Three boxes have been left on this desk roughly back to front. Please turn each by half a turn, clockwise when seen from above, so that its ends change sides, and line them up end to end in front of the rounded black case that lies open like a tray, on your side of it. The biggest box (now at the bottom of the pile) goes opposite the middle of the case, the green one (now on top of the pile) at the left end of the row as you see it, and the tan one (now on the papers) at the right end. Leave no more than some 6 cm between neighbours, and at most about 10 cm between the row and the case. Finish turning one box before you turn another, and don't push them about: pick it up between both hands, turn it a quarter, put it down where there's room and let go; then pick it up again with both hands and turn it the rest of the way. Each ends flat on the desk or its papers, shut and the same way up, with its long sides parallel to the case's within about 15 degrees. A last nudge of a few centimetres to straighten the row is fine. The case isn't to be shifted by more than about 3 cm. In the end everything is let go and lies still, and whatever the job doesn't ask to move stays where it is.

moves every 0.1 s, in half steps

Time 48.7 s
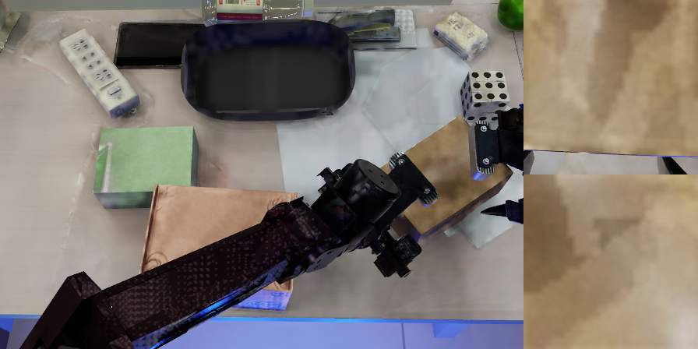C564 R570691341451587510510494599088 L534690331549575543554512417077

R449490488486534534500 L547444571520550478500
R441492488489532535500 L546452567518552479500
R436494492491530535500 L543458564516552480500
R429498497493526536500 L543466557514552478500
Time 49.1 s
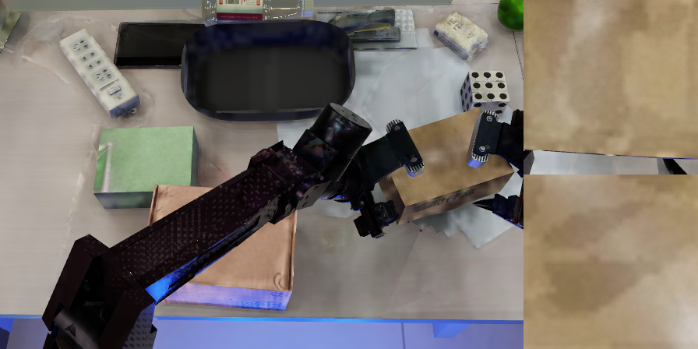C564 R571693344454585525535492593088 L534692344558575530532513406077

R423504499493524536500 L540472550512554479500
R423510499495518534500 L542480536510552480500
R422512499496514531500 L545484527507550478500
R425516496496508531500 L549490513506544479500
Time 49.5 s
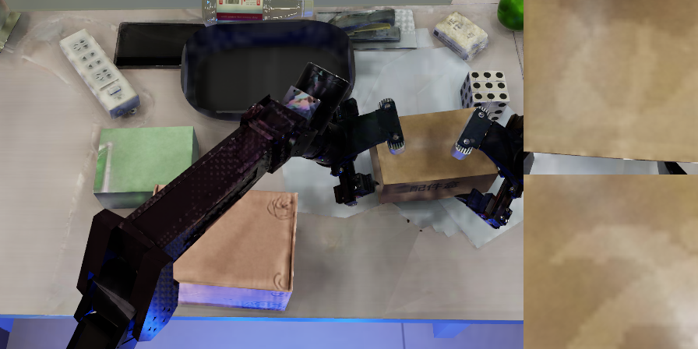C564 R568697347458584535553491584088 L531698355562576518512513402077

R427520495498502530500 L549494500505538477500
R432518492497494528500 L552488486504530475500
R437514490496488527500 L556480479502526474500
R452510489497488522500 L548478479501520478500
